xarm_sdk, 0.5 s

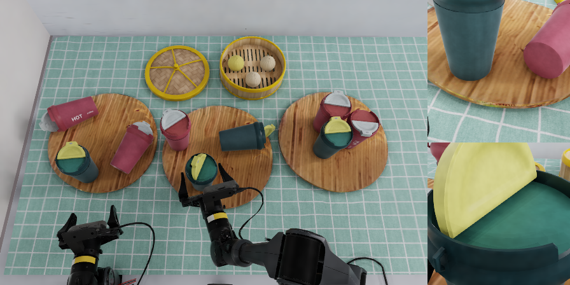R 283 49 105, 94 28 -18, 28 -96 -2, 99. L 164 332 104, 90 15 -40, 20 -98 7, 100. Camera 6 1 969, 39 2 -92, 2 -100 -1
right.set_servo_cartesian([283.0, 49.4, 105.0, -173.5, -79.8, 9.6])
right.set_gripper_position(841)
left.set_servo_cartesian([163.6, 332.1, 104.4, 170.5, -66.3, 20.0])
left.set_gripper_position(850)

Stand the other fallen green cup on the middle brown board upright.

right.set_servo_cartesian([266.6, 44.5, 114.2, -176.1, -78.4, 12.2])
right.set_gripper_position(848)
left.set_servo_cartesian([163.7, 331.9, 104.6, 170.3, -66.3, 20.2])
